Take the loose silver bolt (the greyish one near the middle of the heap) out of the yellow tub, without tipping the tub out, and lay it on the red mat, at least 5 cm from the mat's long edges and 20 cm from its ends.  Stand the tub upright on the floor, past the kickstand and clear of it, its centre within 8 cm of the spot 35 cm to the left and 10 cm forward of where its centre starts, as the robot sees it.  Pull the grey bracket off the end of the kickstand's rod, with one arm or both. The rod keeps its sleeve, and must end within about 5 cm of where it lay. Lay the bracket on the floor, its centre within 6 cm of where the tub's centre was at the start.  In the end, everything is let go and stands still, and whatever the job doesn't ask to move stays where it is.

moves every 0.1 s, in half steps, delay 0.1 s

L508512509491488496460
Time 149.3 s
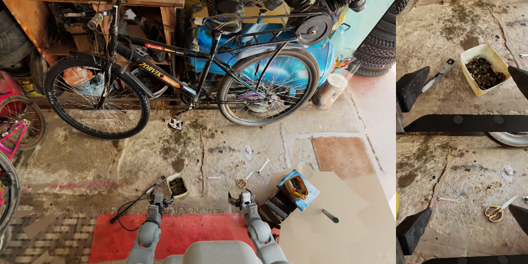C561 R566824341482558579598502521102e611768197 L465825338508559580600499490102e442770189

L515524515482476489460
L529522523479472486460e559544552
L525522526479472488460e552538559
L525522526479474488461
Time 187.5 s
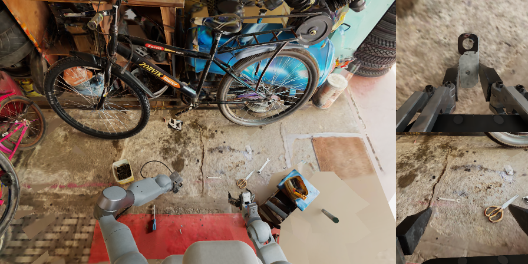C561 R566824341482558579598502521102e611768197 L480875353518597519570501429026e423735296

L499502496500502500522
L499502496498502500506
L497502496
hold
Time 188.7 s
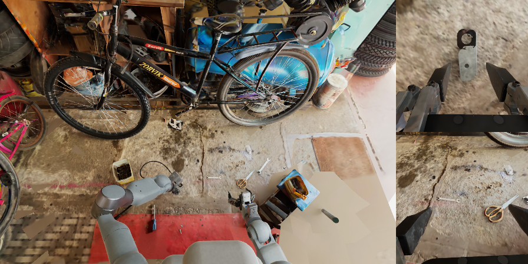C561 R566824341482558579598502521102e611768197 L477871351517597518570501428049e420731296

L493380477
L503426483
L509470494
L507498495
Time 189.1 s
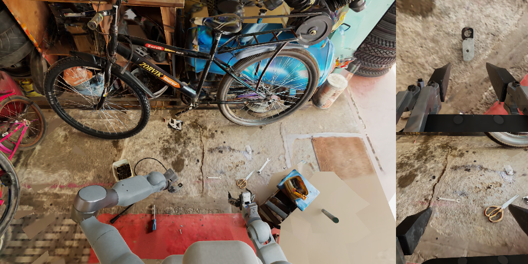C561 R566824341482558579598502521102e611768197 L475853349518597518570501428049e409719292

hold
hold
hold
hold
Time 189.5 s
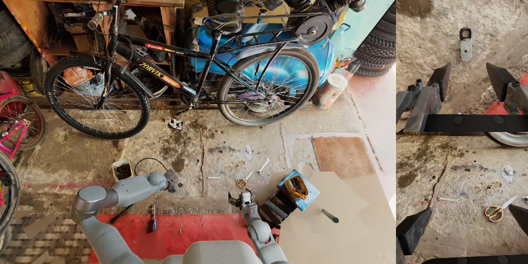C561 R566824341482558579598502521102e611768197 L475853349518597518570501428049e409719292

hold
hold
hold
hold
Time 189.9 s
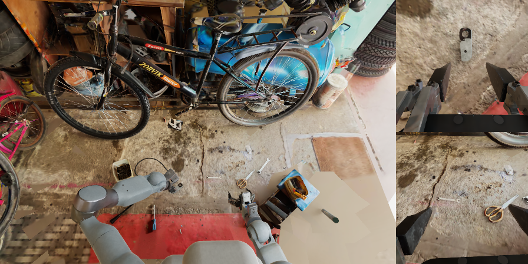C561 R566824341482558579598502521102e611768197 L475853348518597518570501428049e409719292

hold
hold
hold
hold
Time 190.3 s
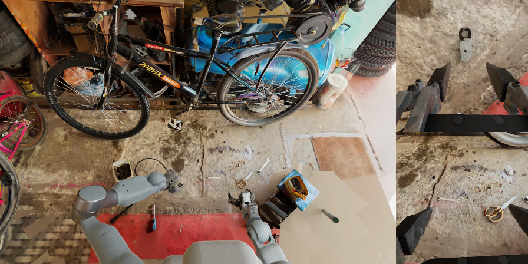C561 R566824341482558579598502521102e611768197 L475853348518597518570501428049e409719292

done
